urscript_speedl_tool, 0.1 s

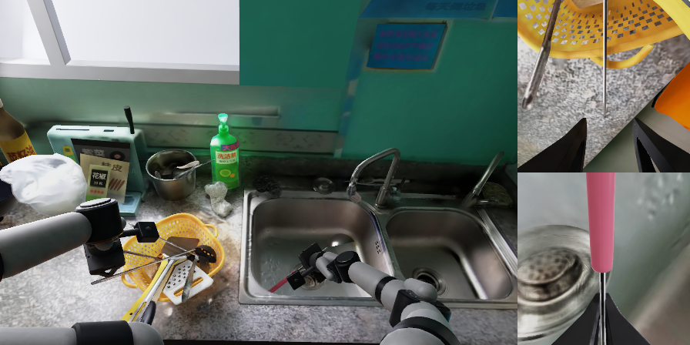R 183 945 660, -25 83 50, -56 -55 62, 4. L -311 661 448, -18 98 10, 45 18 -87, 37. Camera 978, 2 65 76, 100 -3 0

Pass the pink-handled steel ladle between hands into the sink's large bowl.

speedl(in_tool([-0.004, 0.004, -0.003, 0.00, 0.00, 0.00]), a=5) # right
rq_move(255) # right
speedl(in_tool([-0.001, 0.004, 0.002, 0.00, 0.00, 0.00]), a=5) # left
rq_move(151) # left
